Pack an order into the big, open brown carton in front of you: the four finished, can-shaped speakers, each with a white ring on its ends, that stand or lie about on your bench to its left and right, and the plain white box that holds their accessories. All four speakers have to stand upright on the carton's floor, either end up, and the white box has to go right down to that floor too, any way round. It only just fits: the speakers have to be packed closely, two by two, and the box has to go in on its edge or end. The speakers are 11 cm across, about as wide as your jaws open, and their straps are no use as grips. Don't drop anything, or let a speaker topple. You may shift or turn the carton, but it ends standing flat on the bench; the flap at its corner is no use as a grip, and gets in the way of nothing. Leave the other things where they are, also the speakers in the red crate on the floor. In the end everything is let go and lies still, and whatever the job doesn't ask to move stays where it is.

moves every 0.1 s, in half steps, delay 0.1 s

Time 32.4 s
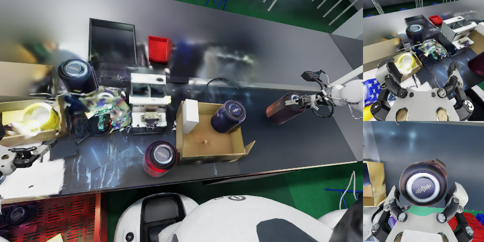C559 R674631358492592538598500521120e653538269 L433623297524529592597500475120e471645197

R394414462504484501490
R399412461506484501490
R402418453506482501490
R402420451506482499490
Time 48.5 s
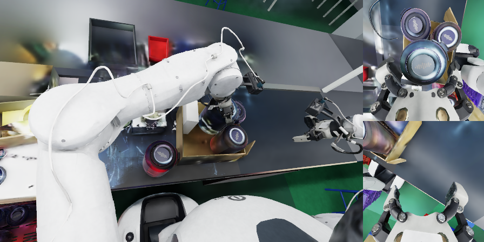C559 R658625319473592529572499569120e665532231 L576624330552585512523500403120e475576282

L498576500
L497572506
L496562512500498502490e506542499
L497546518e510536501
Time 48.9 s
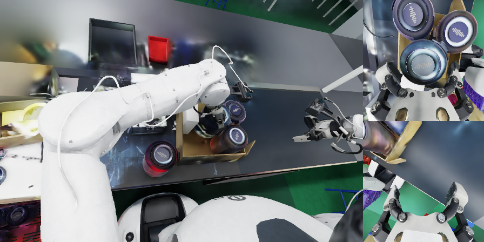C559 R658625319473592529572499569120e665532231 L575637332551585513523501403120e475582282

L501534518
L501522518
L498522514
L499520506
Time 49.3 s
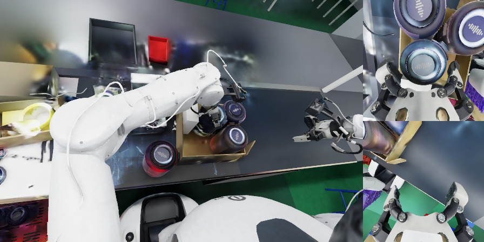C559 R658625319473592529572499569120e665532231 L575643336551585513524500403120e477586282

L502518502
L502512498
L500508498
L500504498
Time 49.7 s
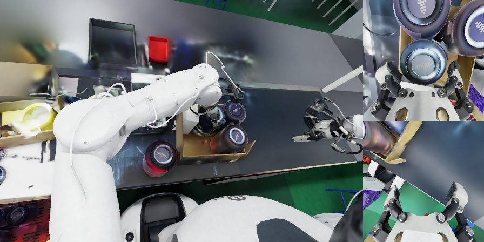C559 R658625319473592529572499569120e665532231 L575645336551585513524500403120e478587282

L500504498
L500504498
L500504498
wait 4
L500500500500502500514
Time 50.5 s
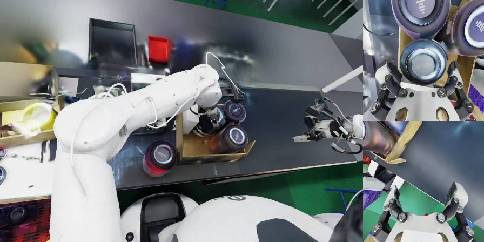C559 R658625319473592529572499569120e665532231 L575645336551585513524500403120e478587282

hold
hold
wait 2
L494488499
L488476498
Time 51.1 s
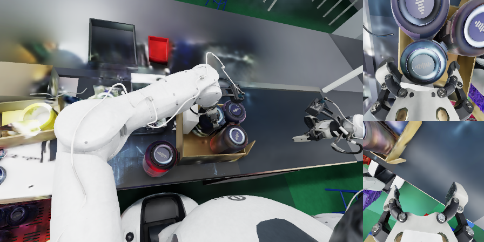C559 R658625319473592529572499569120e665532231 L575645336551585512523500403120e478587282

L479450493
L472432486
L460444472
L448468456
